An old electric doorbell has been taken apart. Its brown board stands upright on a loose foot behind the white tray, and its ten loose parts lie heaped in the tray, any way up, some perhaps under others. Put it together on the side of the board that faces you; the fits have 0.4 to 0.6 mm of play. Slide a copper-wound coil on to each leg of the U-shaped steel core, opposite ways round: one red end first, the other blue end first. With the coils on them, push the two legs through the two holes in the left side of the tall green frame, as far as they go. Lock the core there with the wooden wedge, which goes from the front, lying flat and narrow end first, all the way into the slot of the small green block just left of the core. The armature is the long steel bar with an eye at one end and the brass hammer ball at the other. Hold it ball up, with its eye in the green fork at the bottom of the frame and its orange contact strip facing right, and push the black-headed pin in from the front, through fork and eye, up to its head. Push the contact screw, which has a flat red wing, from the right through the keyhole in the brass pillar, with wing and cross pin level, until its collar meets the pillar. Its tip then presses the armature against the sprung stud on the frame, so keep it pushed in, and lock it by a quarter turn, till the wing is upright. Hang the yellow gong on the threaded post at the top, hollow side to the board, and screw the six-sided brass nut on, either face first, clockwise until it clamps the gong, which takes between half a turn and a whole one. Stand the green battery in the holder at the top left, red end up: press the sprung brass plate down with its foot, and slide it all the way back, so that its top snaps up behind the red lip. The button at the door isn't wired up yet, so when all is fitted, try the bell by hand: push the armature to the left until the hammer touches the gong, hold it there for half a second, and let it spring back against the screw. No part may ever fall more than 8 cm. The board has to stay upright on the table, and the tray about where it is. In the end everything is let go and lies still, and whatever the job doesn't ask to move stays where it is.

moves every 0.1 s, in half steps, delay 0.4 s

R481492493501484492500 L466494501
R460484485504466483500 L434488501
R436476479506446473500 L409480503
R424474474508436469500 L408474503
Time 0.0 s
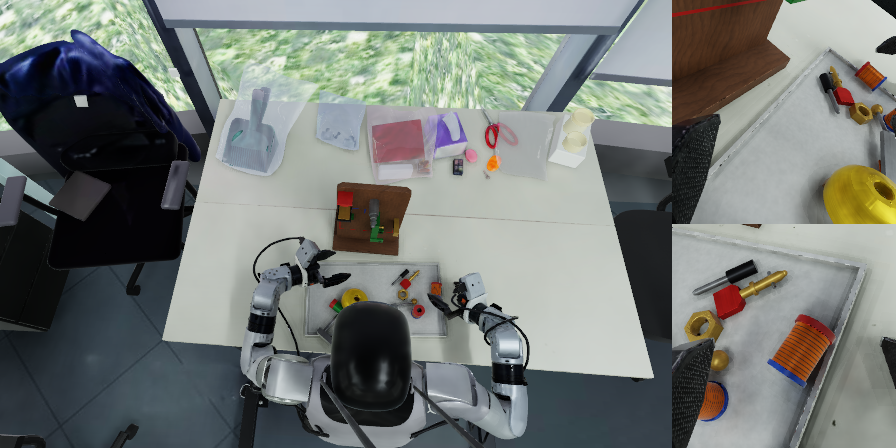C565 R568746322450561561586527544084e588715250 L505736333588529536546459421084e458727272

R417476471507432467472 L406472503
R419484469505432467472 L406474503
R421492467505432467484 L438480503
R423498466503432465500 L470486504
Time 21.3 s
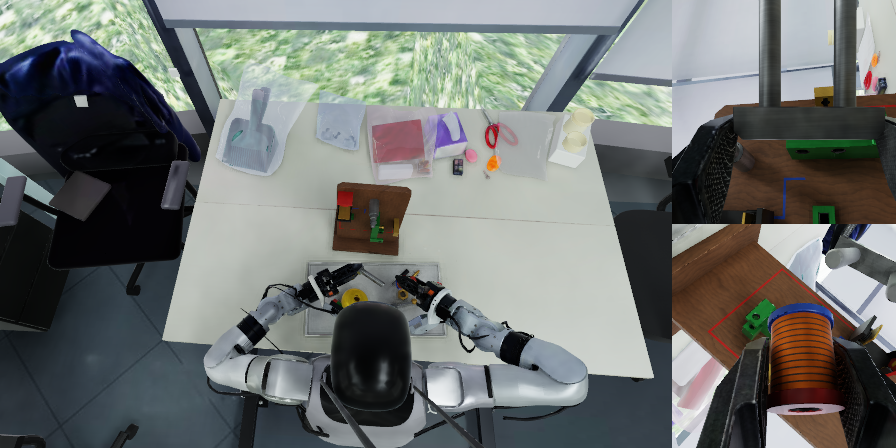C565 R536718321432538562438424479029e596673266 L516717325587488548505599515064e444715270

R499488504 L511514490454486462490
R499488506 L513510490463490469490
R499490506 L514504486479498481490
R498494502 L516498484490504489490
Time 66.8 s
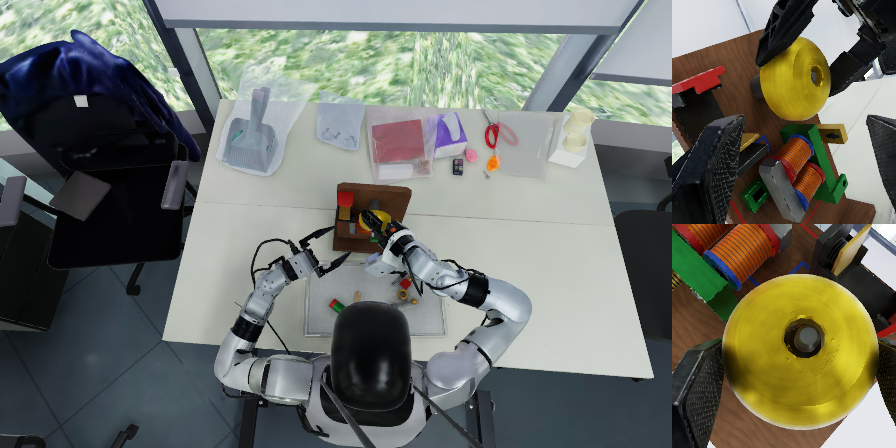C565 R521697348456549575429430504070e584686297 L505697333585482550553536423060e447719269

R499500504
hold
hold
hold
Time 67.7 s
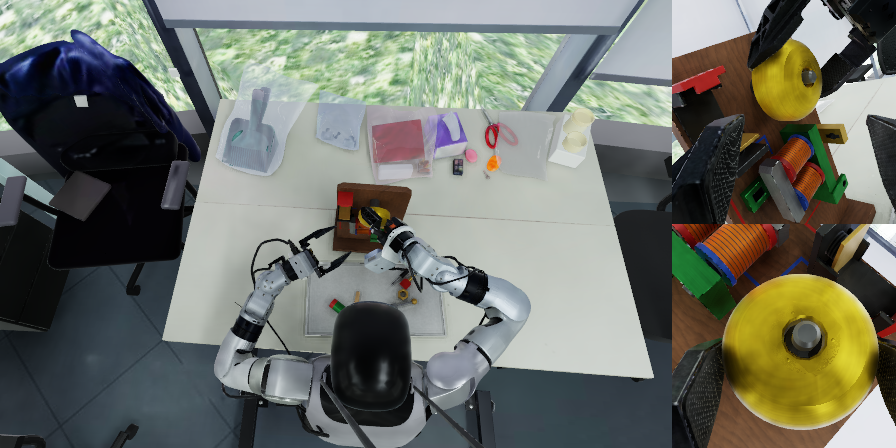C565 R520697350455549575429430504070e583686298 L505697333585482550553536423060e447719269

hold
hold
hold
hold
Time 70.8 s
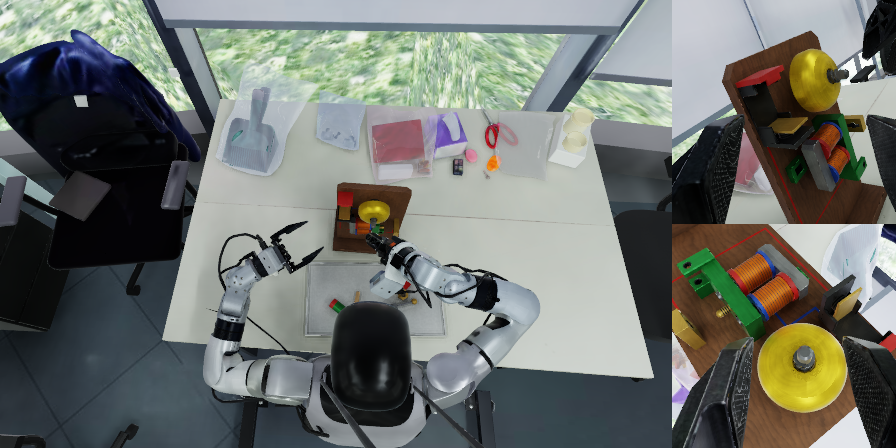C565 R521698332460571558417445511040e584680297 L490693334585482550553536423060e444715266

R493626465454492462500
R495626478461492465500
R496628486463492465500e437530523
R499610496472492472500e446518516
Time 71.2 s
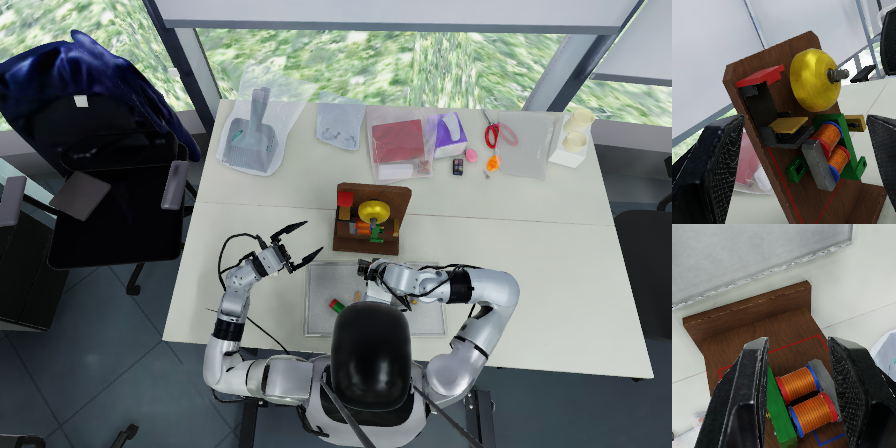C565 R517716320476592532406470514030e575680304 L490693334585482550553536423060e444715266

R504588499477494477500
R508552499486498486500
R506524497493500493500
R505508495
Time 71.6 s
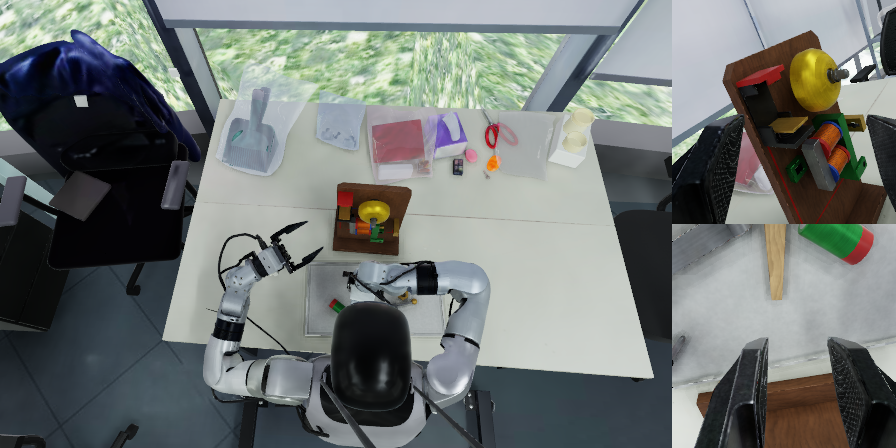C565 R514737316493599508401492512030e565686308 L490693334585482550553536423060e444715266

R503506494
R501504492
R501504492
R501504494
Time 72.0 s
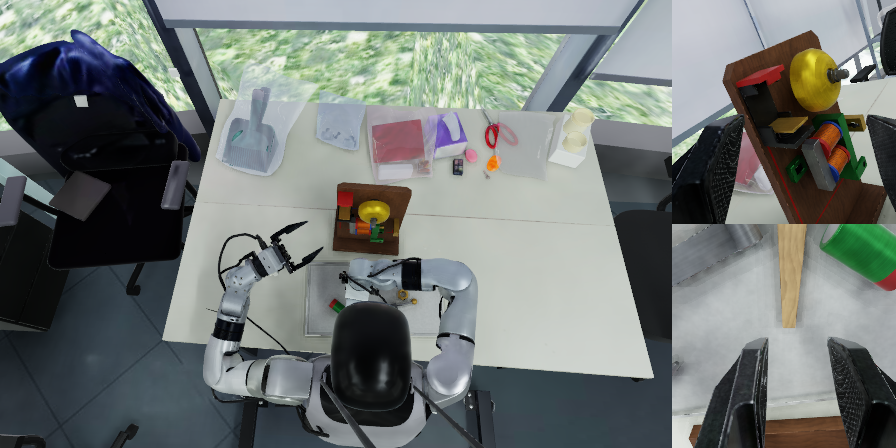C565 R514746317500600502401500512030e560687310 L490693334585482550553536423060e444715266

R501502496
hold
hold
hold
R502520500
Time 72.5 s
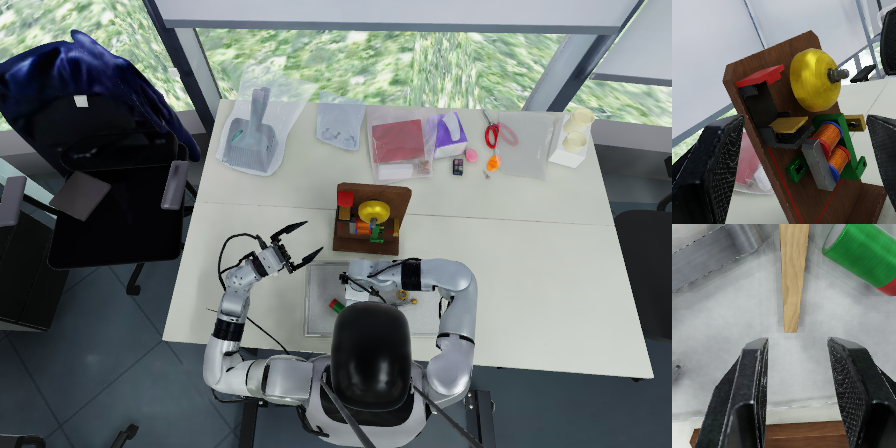C565 R514746316501600501401501511030e559688309 L490693334585482550553536423060e444715266

R502540498502502502500
R502548502
R503544508
R501538508
R501532506
R501520506e492500501
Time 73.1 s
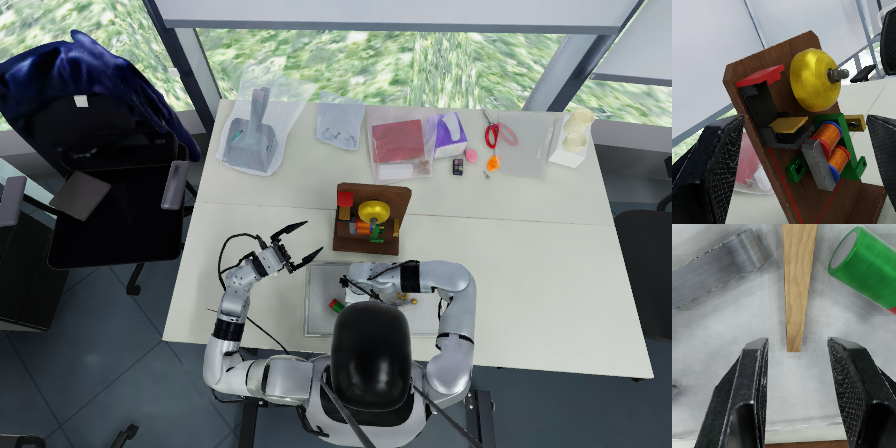C565 R514751315500600499401501511030e559690309 L490693334585482550553536423060e444715266

R501508506
R503504504502500500471
R502504502502502500471
R504504499500500498485
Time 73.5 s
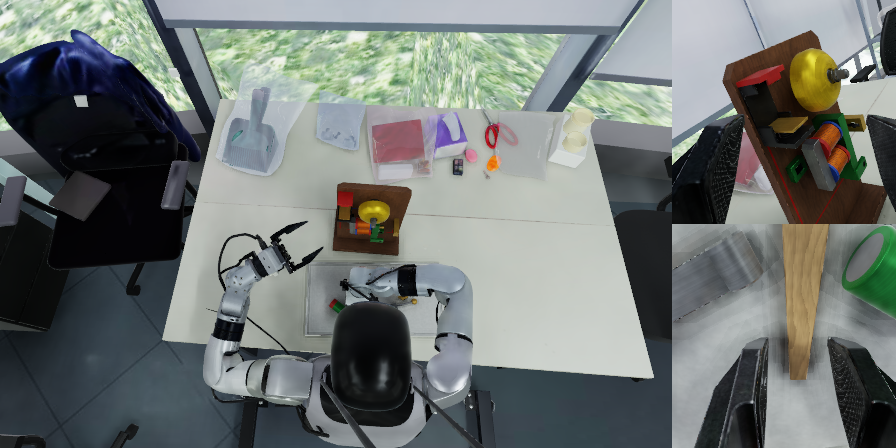C565 R514757315500600500401500512029e558693309 L490693334585482550553536423060e444715266

R506504501500500498490
R506504501500500498490
R504504501500500498490
R504484501
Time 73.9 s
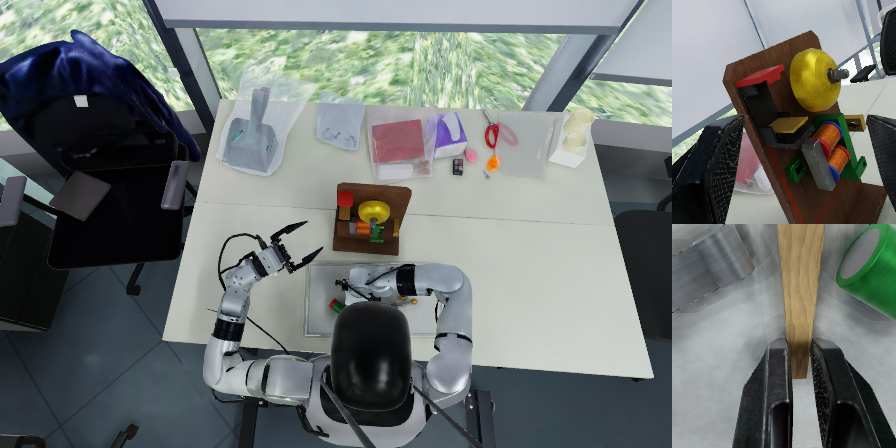C565 R514757316499600501401499511011e558692309 L490693334585482550553536423060e443715266

R506464501
R502446500
R492438499
R492458497
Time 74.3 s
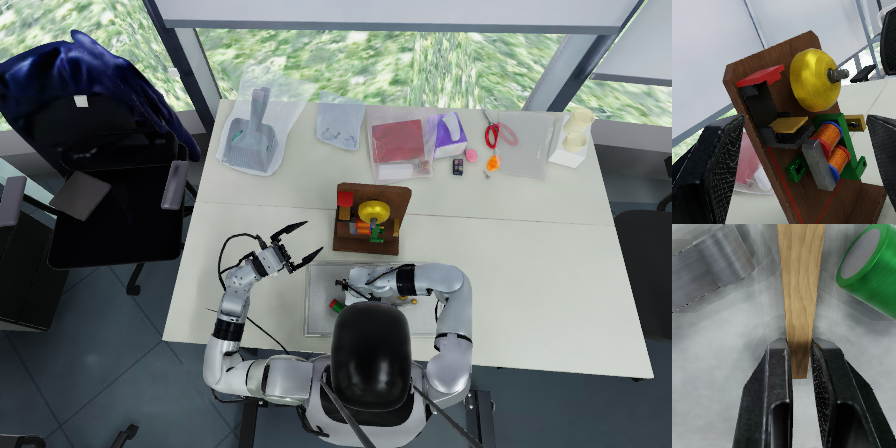C565 R514757316499600501401499511011e558692309 L490693334585482550553536423060e443715266

R492476497
R492488501
R494490503
R494492503
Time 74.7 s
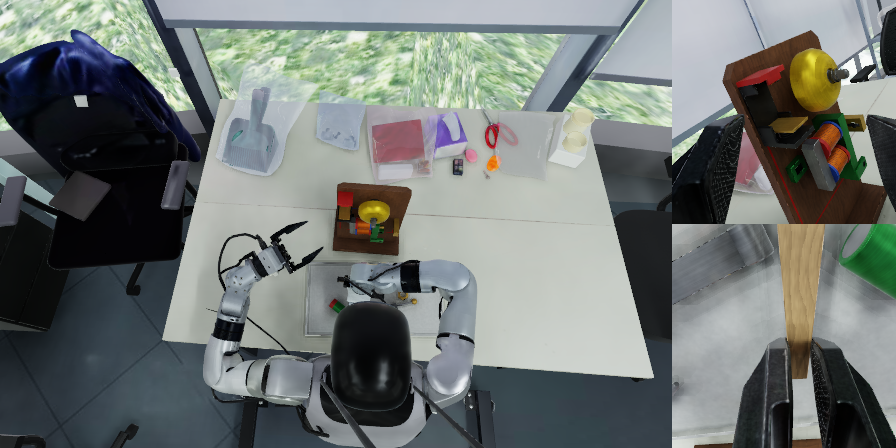C565 R515750316501600501401501512011e559688309 L490693334585482550553536423060e443715266

R495492505
R494494503
R496496503
hold
hold
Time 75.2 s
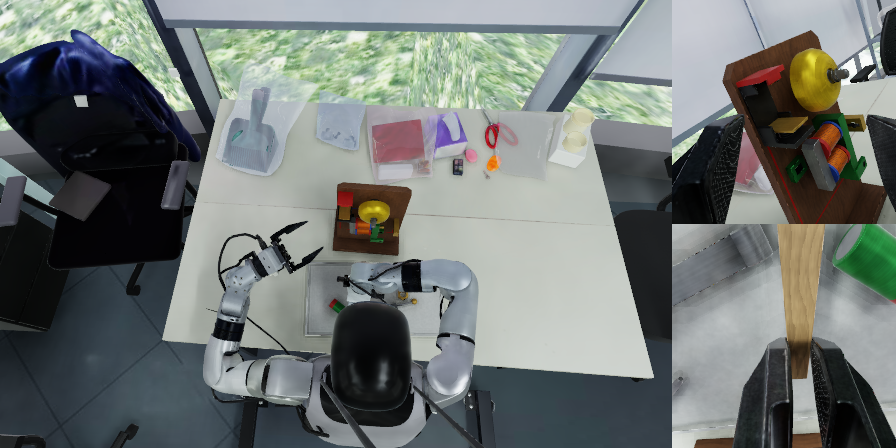C565 R515748315501600501401501511011e560687309 L490693334585482550553536423060e443715266

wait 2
R509470519507518505490
R517440536514536512490
R522422543516548516490
R520420542517548518490
R520420544517548518491 L511518474494494503500
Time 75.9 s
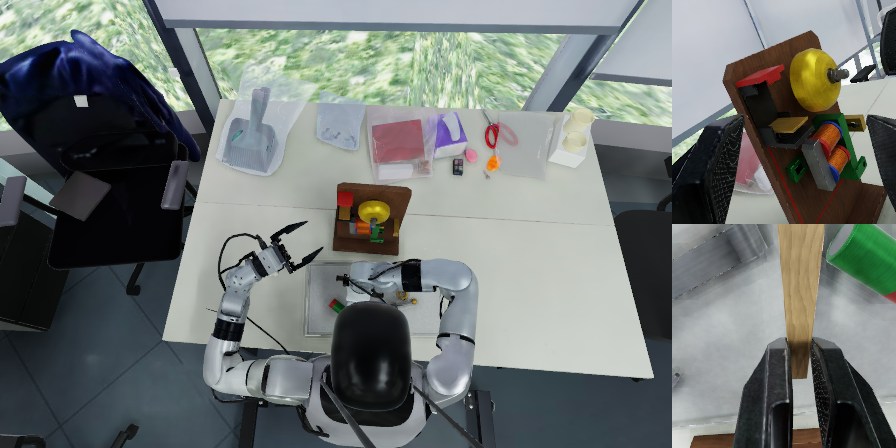C565 R515747316500600502401499513011e561686309 L490693334585482550553536423060e443715266

R521418546517548520490e530452482 L521536449487486508500
R510448527510530513490e514464488 L540554424483478510472
R503478510503514506490 L549558416486474512472
R500504498 L557566419489472508484
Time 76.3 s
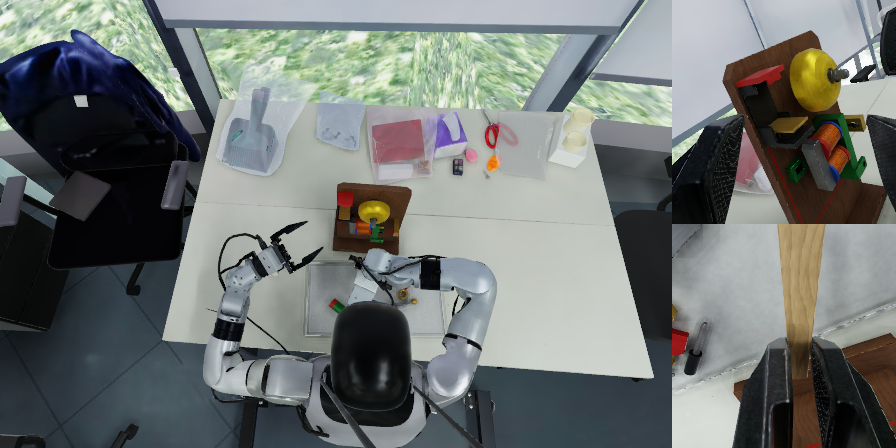C565 R519734325493599513409489539011e567680307 L490693333584483551554535423060e444714264

L562572427491474507500
L569582442495472497500
L574588453500472488500
L571578472505474481500
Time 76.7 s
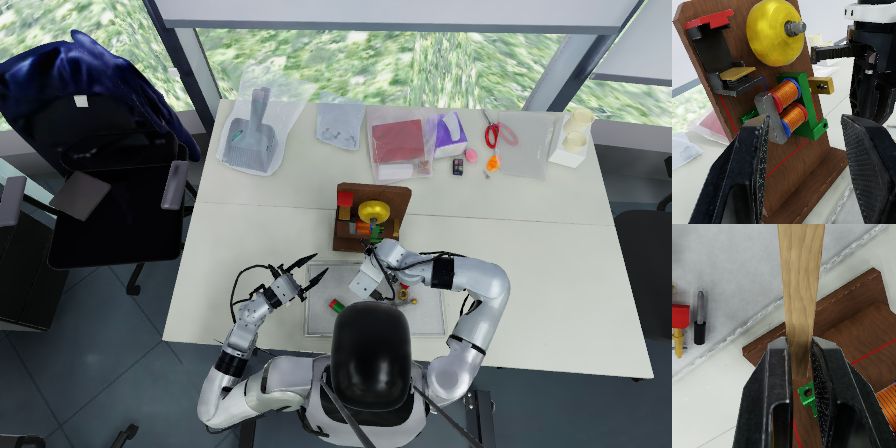C565 R521725329489597520418480553011e571675305 L495705321576495564563528428034e446714248

Re498486498 L566570483505478479500
Re498486498 L547538487504490485500
L533516487503500492500
L520500487501504496500
